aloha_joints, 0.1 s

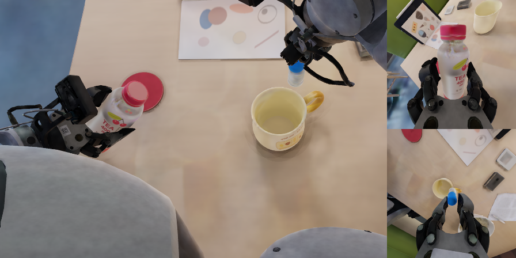R joints -35 -27 38 -112 -19 -2 75, 415 -238 209, 25 24 -94, 70 -71 0, 23. L joints 99 -62 -67 -112 94 -24 -9, 353 62 129, 60 -69 -42, -80 -52 -28, 65. Camera -5 -200 867, 40 16 -90, 6 -99 -14
[1.719, -1.087, -1.173, -1.954, 1.639, -0.421, -0.165, 0.54, -0.610, -0.470, 0.663, -1.951, -0.331, -0.038, 1.314, 0.19]

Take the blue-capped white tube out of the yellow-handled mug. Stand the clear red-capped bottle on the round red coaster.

[1.659, -1.117, -1.194, -1.820, 1.593, -0.426, 0.029, 0.32, -0.611, -0.491, 0.652, -1.881, -0.357, 0.027, 1.289, 0.00]
